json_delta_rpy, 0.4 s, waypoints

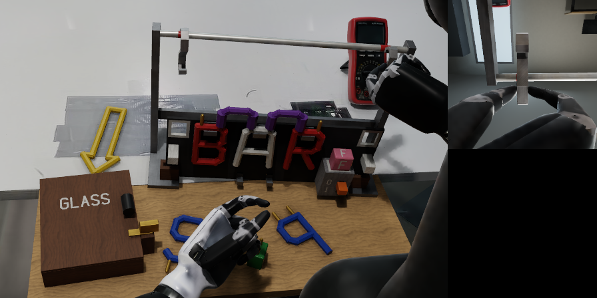R 516 -192 255, 99 -11 -3, 11 99 1, 11, tips -6 93 167, -6 132 175, -16 96 119, -34 97 119, -51 98 109. L 316 27 175, -2 -77 64, 95 -22 -23, 15, tips -13 98 169, -14 141 176, 1 103 122, 22 107 121, 38 110 118. Camera -115 202 719, 70 -17 -70, -14 -98 10

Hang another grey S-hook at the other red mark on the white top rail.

{"right": {"position": {"x": 7.3, "y": -1.6, "z": 4.0}, "rotation": {"roll": 0.3, "pitch": -0.8, "yaw": 0.1}, "grip": 0.00, "thumb": {"thumb_x": 0.0, "thumb_y": -0.1, "thumb_z": 0.0}, "index": {"index_x": 0.0, "index_y": 0.1, "index_z": 0.0}}, "left": {"position": {"x": -0.1, "y": -0.2, "z": -0.1}, "grip": 0.22, "thumb": {"thumb_x": 0.1, "thumb_y": 0.7, "thumb_z": -0.2}, "index": {"index_x": 0.1, "index_y": -0.8, "index_z": -0.2}}}
